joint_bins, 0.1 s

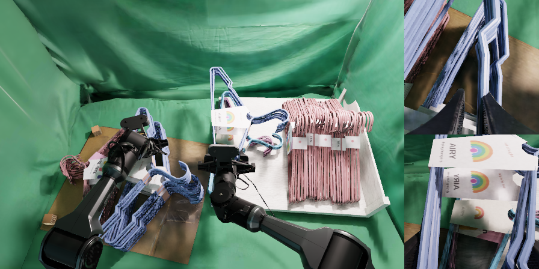R joints 56 109 -78 -77 51 102, 394 -4 196, 89 -3 -46, -3 -100 -1, 78. L joints -18 98 -83 24 56 -40, 422 250 184, 49 15 -86, 27 -96 -1, 14. Camera 2 3 910, 54 8 -84, 3 -100 -8

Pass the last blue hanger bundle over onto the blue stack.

128 127 125 131 129 123 94 126 130 134 131 123 121 0
